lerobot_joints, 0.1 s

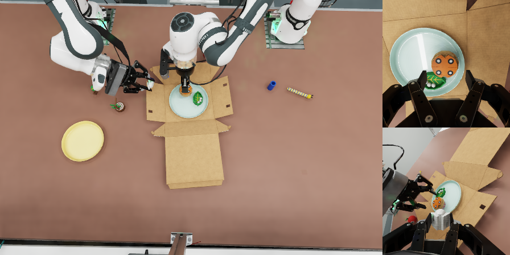R joints 22 7 8 -142 93 138 -89, 388 -154 141, 1 79 -62, 61 -49 -62, 41. L joints -41 30 -15 -108 13 137 25, 353 -5 85, 1 0 -100, -100 0 -1, 73. Camera 838 29 927, -32 -1 -95, -2 100 0
{"right_j1.pos": 22.1, "right_j2.pos": 7.4, "right_j3.pos": 8.2, "right_j4.pos": -142.5, "right_j5.pos": 93.0, "right_j6.pos": 138.1, "right_j7.pos": -89.2, "right_grip.pos": 46, "left_j1.pos": -41.5, "left_j2.pos": 30.4, "left_j3.pos": -15.3, "left_j4.pos": -107.7, "left_j5.pos": 12.6, "left_j6.pos": 136.6, "left_j7.pos": 24.5, "left_grip.pos": 82}

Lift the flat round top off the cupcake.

{"right_j1.pos": 22.1, "right_j2.pos": 7.4, "right_j3.pos": 8.2, "right_j4.pos": -142.5, "right_j5.pos": 93.0, "right_j6.pos": 138.1, "right_j7.pos": -89.2, "right_grip.pos": 31, "left_j1.pos": -40.8, "left_j2.pos": 31.2, "left_j3.pos": -15.7, "left_j4.pos": -106.7, "left_j5.pos": 12.6, "left_j6.pos": 136.0, "left_j7.pos": 26.4, "left_grip.pos": 82}
